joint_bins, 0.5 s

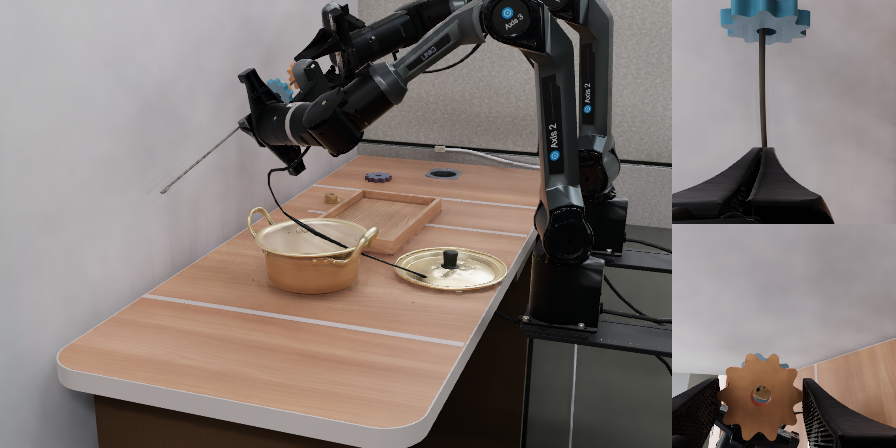R joints -11 98 -74 79 56 -24, 441 -18 268, 57 75 -32, 2 -41 -91, 55. L joints 15 100 -56 69 -54 17, 467 129 216, 84 -52 -15, -34 -29 -90, 3. Camera -157 1268 484, 37 -87 -31, -92 -39 0

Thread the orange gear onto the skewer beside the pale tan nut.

128 129 127 128 128 128 38 128 128 128 128 128 128 0
